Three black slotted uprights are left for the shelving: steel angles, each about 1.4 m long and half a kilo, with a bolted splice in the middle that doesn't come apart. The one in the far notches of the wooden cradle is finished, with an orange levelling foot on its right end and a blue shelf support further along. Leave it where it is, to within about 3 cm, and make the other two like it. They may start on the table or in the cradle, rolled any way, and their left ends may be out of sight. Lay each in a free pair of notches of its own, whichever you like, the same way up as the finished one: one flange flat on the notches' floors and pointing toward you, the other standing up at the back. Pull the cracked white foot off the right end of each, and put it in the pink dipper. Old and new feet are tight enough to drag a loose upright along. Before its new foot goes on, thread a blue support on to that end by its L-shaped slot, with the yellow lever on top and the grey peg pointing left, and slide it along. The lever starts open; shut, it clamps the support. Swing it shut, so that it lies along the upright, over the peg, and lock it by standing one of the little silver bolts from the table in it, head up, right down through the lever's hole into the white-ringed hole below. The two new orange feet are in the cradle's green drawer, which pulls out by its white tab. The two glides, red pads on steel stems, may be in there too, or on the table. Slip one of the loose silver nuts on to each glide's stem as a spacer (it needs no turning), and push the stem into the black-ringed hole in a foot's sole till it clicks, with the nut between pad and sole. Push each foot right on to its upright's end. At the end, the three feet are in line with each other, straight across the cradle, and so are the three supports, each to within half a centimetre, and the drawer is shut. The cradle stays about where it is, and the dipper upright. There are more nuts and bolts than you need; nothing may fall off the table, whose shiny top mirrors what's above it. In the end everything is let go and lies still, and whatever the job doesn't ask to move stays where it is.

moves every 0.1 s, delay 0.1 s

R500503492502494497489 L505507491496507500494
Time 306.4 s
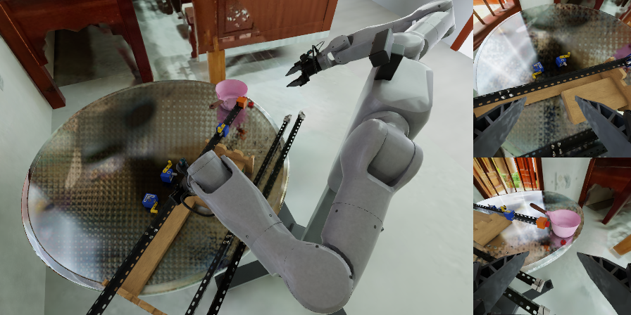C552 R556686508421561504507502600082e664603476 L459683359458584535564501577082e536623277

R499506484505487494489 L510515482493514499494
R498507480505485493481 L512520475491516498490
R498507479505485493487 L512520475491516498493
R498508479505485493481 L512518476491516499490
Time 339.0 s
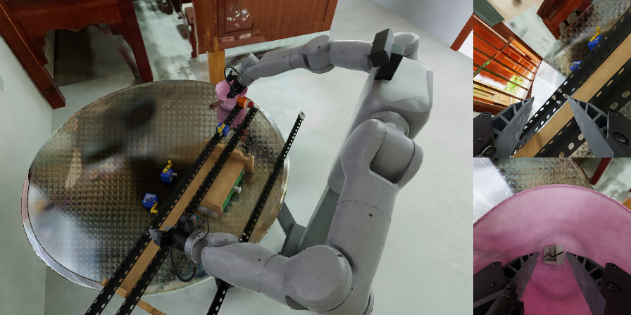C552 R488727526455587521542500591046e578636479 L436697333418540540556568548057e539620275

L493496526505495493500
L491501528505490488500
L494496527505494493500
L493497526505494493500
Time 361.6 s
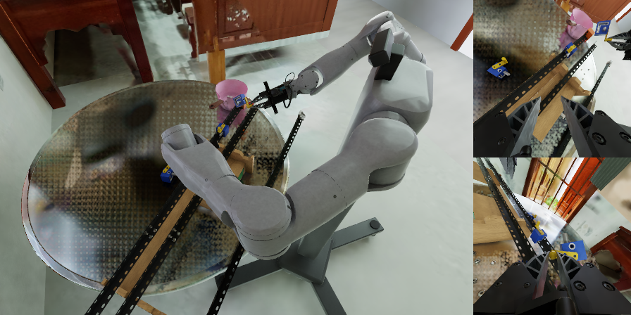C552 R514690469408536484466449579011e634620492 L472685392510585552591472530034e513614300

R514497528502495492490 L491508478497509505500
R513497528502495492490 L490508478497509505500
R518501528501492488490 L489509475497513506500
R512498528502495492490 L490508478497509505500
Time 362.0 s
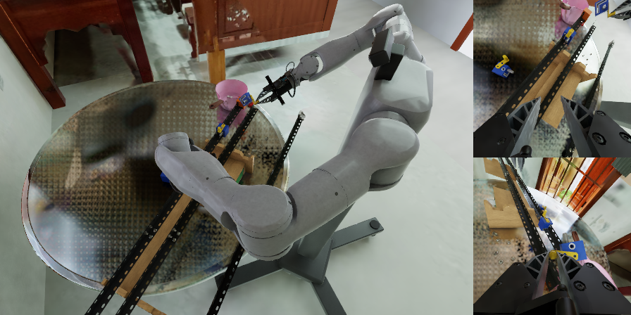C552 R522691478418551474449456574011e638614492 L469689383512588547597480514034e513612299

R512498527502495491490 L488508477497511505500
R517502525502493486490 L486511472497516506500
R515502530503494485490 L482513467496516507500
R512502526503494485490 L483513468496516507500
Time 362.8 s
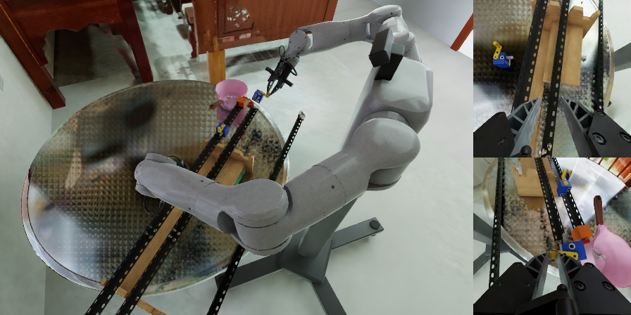C552 R535696495452582467424480561011e633615493 L459698361514593533596496472034e512611302

R502505504502499490490 L490507483498510504500
R499504503502499491490 L490508481497509504500
R497501502501499494490 L494507486498507503500
R500503503501499491490 L497504492499503501500
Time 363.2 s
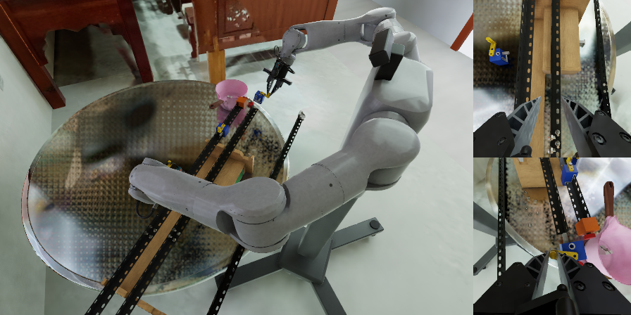C552 R536698497464588469420488559011e629618494 L456700355513595529591500459034e511611303

R502506505502498489490 L499502496
R499506503502498490490 L499502498
R497503501501499495490 L499502499
R495500497500500499490 L500502499
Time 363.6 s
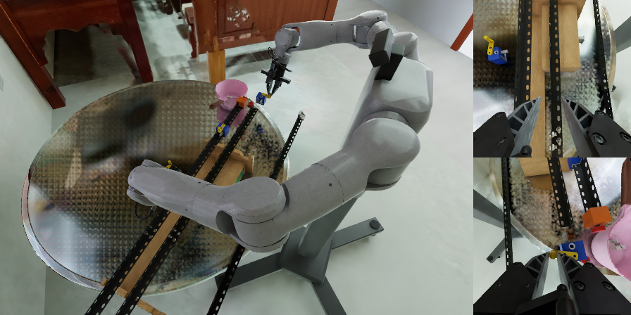C552 R537701499477593471418498557011e623620495 L455700354513595528591500458034e511611303

R498500496500500499490 L500501498
R498501494501500498490 L500501498
R497501493 L500501498
R496501493500499499490 L500501498
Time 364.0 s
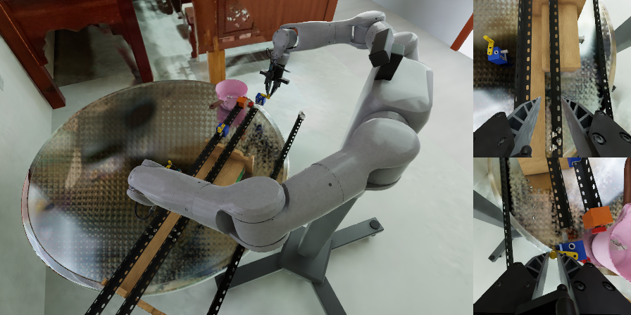C552 R536701498479594472419499558011e621620495 L455700354513595528591500458034e511611303

R497501495 L500501498
R498500497
hold
hold
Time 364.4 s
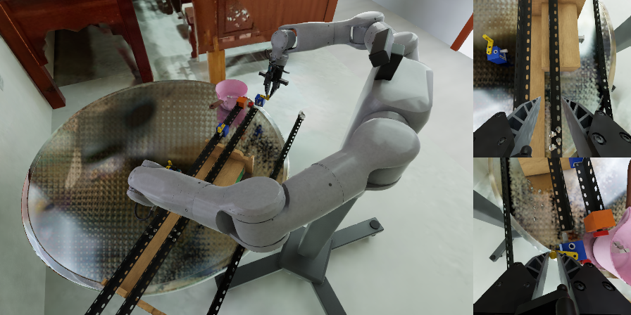C552 R536701496480594472418500557011e620621495 L455700354513595528591500458034e511611303

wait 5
L501508503
L502514504
L504516504
L503510503
L503508503
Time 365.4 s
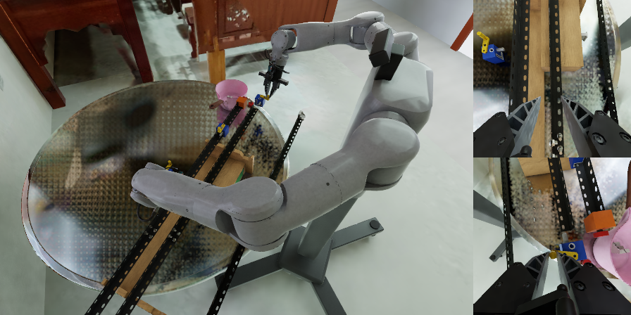C552 R536701496480594472418500557011e620621495 L456705355513595528591500458034e510613304

L502508503
L502508502
L501506502
L501506502
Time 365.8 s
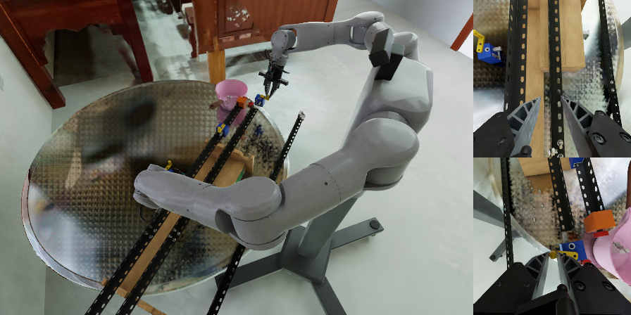C552 R536701496480594472418500557011e620621495 L456708356513595528591500458034e510614305

L501506503
L502506502
L501504502
L501502501
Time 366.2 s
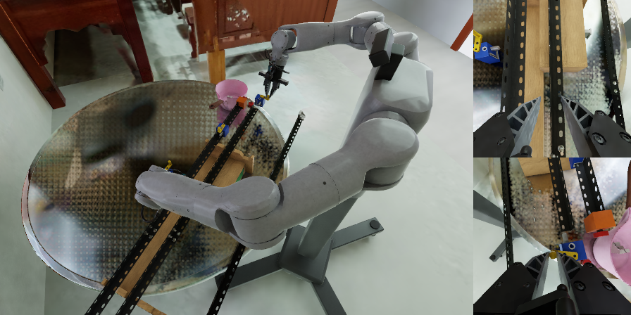C552 R536701496480594472418500557011e620621495 L457710357513595528591500458034e510615306

hold
L501501500500499500466
L501501500500499500466
L501500500500500500480
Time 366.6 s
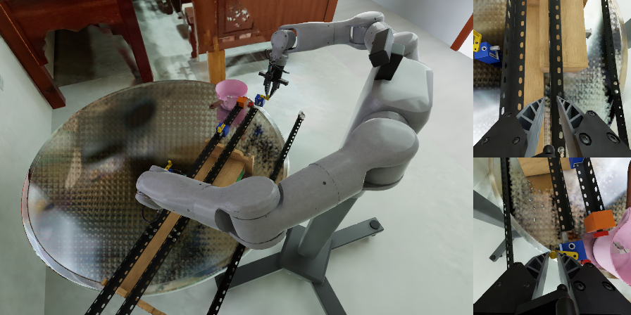C552 R536701496480594472418500557011e620621495 L457710357513595528591500458010e510615306

hold
hold
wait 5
Re496486503
Re491472504
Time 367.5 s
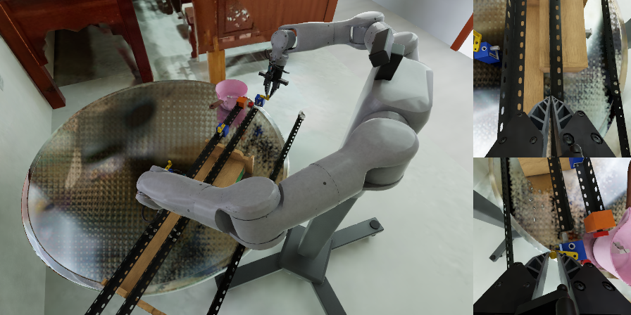C552 R536702495480594472418500557011e620619495 L457710357513595528591500458002e510615306

R500496505e488465504
R497493507e486464502
R496493505e483465500
R496494505e481466498
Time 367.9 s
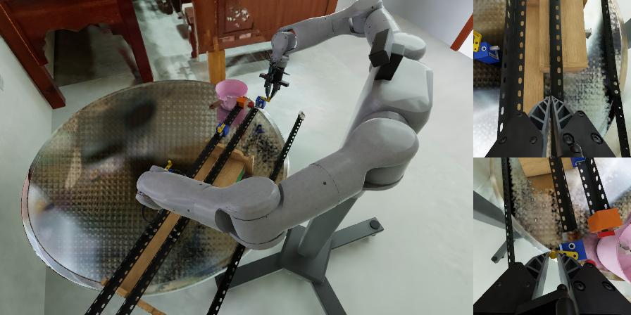C552 R536702495481594471419501558011e615607496 L457710357513595528591500458002e510615306

R497495504e479468496
R498496504e477470494
R499497503e480475494
R499497503
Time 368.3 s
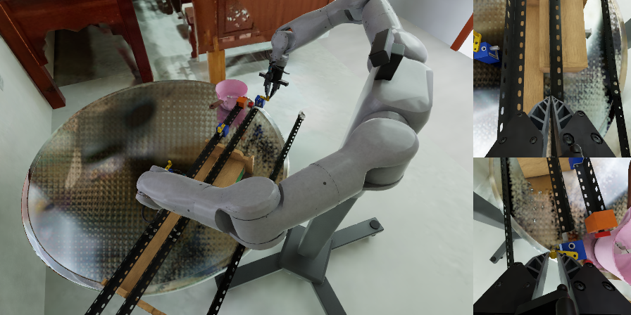C552 R536702496480594471419500558011e608596495 L457710357513595528591500458002e510615306

R500498501
hold
hold
hold
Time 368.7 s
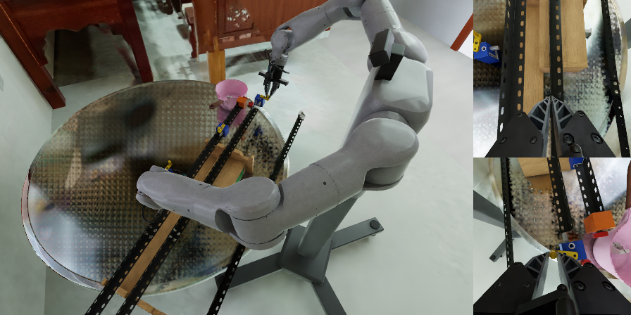C552 R536701496480594472418500557011e606593494 L457710357513595528591500458002e510615306

hold
R498500494499501500490
R496500488499502500490
R496500488
R495499490
R495499492
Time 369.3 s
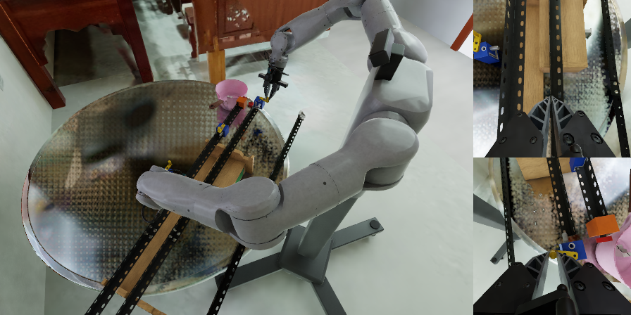C552 R535701492480594472419500559011e605592494 L457710357513595528591500458002e510615306

R495499493
R496499494
R497499494
R498500495
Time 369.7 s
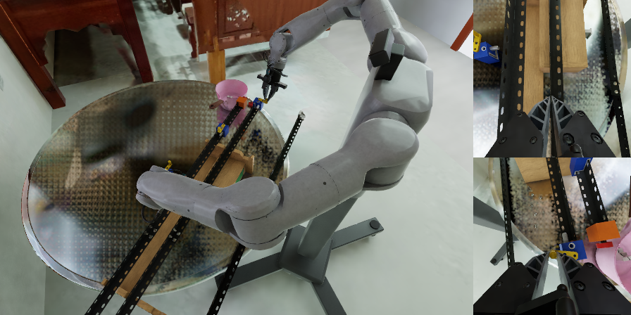C552 R533701490480594472419500559011e605592493 L457710357513595528591500458002e510615306

R497499495
R496499495
R497500495
R497500496
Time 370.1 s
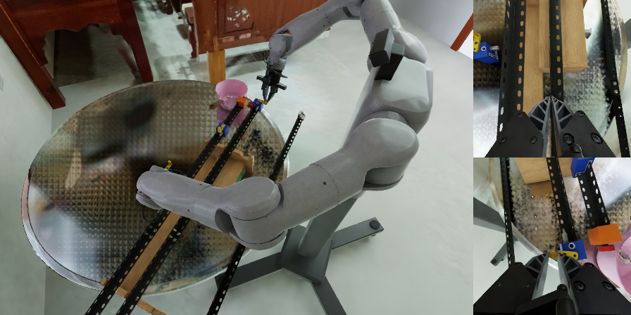C552 R533701488480594472419500559011e604592493 L457710357513595528591500458002e510615306

R498499498
hold
hold
hold
R493500486500501501490
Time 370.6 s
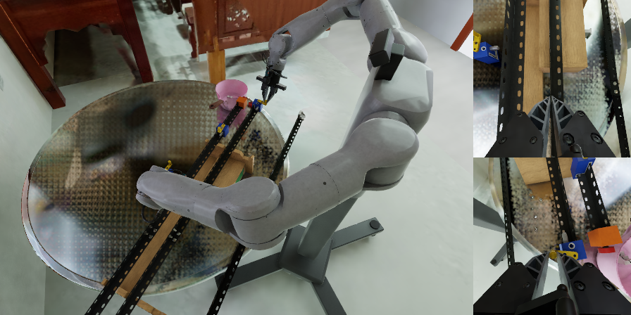C552 R532701487480594472419500559011e604592493 L457710357513595528591500458002e510615306

R487500473
R485499465
R485500465
R484500465
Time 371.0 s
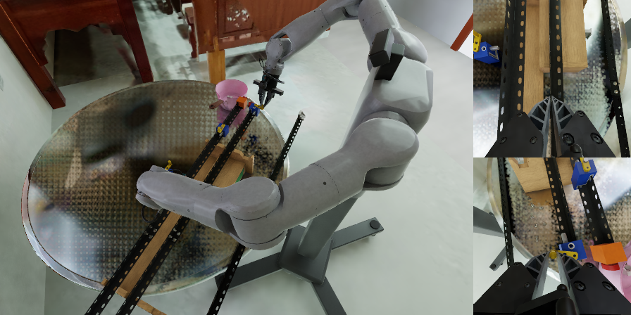C552 R527701478479594472420499560011e601591493 L457710357513595528591500458002e510615306

R485500465
R485501466
R485501465
R485500465
